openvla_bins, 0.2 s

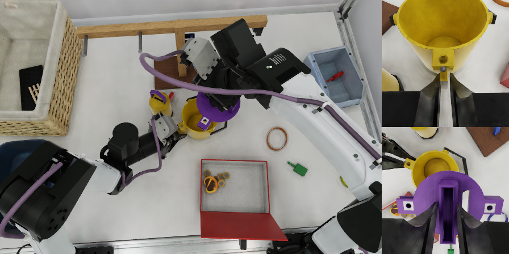R 62 -72 677, -40 -3 91, 54 -81 21, 23. L -28 17 810, 83 -40 40, 53 79 -31, 8. Camera 811, -1 -33 -94

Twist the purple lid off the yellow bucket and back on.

118 128 138 124 125 115 0 128 128 129 127 128 128 0
